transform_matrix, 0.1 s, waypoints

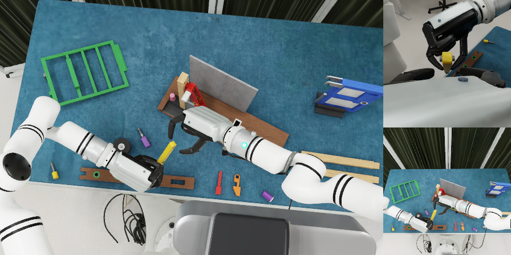R 339 65 269, -59 62 -51, 75 66 -5, 34, tips -9 74 133, -8 130 139, -15 90 84, -33 89 79, -52 94 76. L 294 110 181, 44 -57 -69, -75 -66 6, 11, tips -7 75 133, -5 112 139, 6 84 87, 23 85 82, 42 91 79. Camera 202 15 1118, 21 2 -98, 10 -99 0
right matrix: -0.306 0.749 -0.588 0.339 0.417 0.661 0.624 0.065 0.856 -0.054 -0.515 0.269; gripper: 0.034; thumb: -0.009 0.074 0.133; index: -0.008 0.130 0.139; middle: -0.015 0.090 0.084; ring: -0.033 0.089 0.079; little: -0.052 0.094 0.076
left matrix: 0.492 -0.749 0.444 0.294 -0.490 -0.659 -0.570 0.110 0.720 0.063 -0.692 0.181; gripper: 0.011; thumb: -0.007 0.075 0.133; index: -0.005 0.112 0.139; middle: 0.006 0.084 0.087; ring: 0.023 0.085 0.082; little: 0.042 0.091 0.079

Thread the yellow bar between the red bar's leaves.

right matrix: -0.306 0.747 -0.591 0.338 0.414 0.663 0.624 0.066 0.857 -0.054 -0.512 0.270; gripper: 0.030; index: -0.008 0.131 0.139
left matrix: 0.497 -0.742 0.450 0.294 -0.482 -0.667 -0.568 0.110 0.722 0.066 -0.689 0.181; gripper: 0.000
